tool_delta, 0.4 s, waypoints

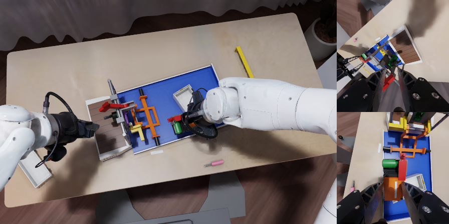R 81 878 264, -28 96 5, -29 -14 95, 41. L -217 766 221, 40 86 32, -90 31 30, 25. Camera 999, 0 95 32, 100 0 0

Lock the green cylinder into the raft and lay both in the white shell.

R494513504499500464459 L504562482492493498508
